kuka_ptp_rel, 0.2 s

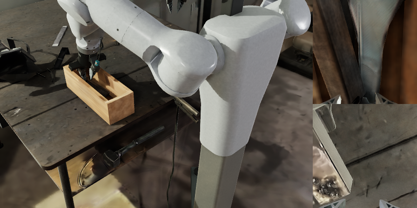R joints 52 -59 -56 -89 24 -31 65, 471 -213 588, 16 -7 -98, 42 91 1, 23. L joints -28 -69 62 -82 17 -31 -22, 536 178 402, 26 -2 -96, 6 100 0, 24. Camera -446 660 1107, 60 -51 -62, -65 -76 0

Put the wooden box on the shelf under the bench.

R: GRIP(22.7)
L: PTP_REL {A1 -1.44, A2 0.13, A3 -0.11, A4 -0.33, A5 -0.81, A6 -1.27, A7 -0.46}
L: GRIP(23.4)
